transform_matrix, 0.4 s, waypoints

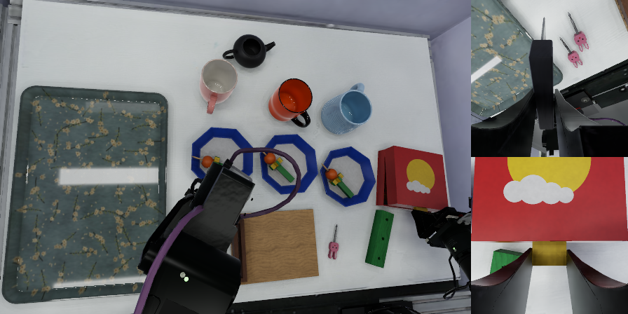R 257 -407 77, 73 -12 -67, -16 -99 0, 34. L 244 176 178, 14 -10 -98, -57 -82 1, 18. Camera 300 200 708, 15 -21 -97, -2 -98 21
right matrix: 0.662 -0.163 0.731 0.257 -0.109 -0.987 -0.121 -0.407 0.741 0.001 -0.671 0.077; gripper: 0.034
left matrix: 0.813 -0.566 0.141 0.244 -0.556 -0.825 -0.103 0.176 0.175 0.005 -0.985 0.178; gripper: 0.018

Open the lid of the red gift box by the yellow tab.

right matrix: 0.818 -0.161 0.552 0.286 -0.132 -0.987 -0.092 -0.412 0.560 0.002 -0.828 0.135; gripper: 0.024
left matrix: 0.812 -0.566 0.141 0.244 -0.557 -0.824 -0.103 0.176 0.175 0.005 -0.985 0.178; gripper: 0.000
